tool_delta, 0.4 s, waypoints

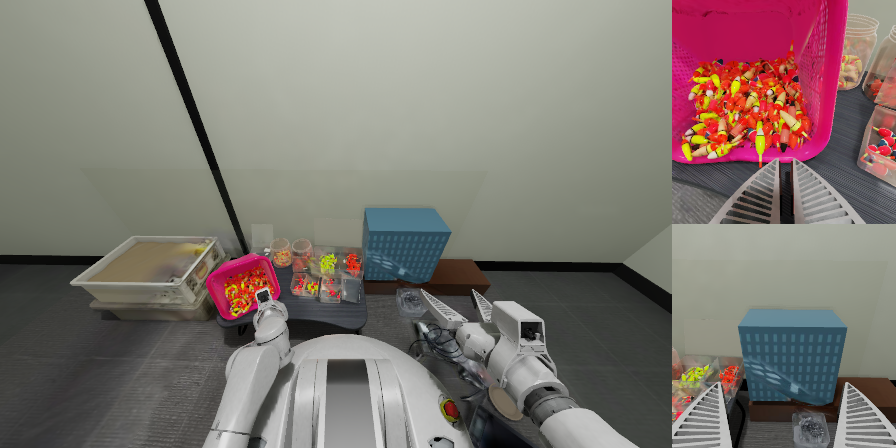R 287 439 294, 0 36 93, 100 0 -1, 119. L -259 690 419, -36 65 67, 88 0 47, 10. Base. Camera 745, 0 59 81, 100 0 0

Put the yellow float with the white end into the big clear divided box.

R500500500 L492470515507501495500
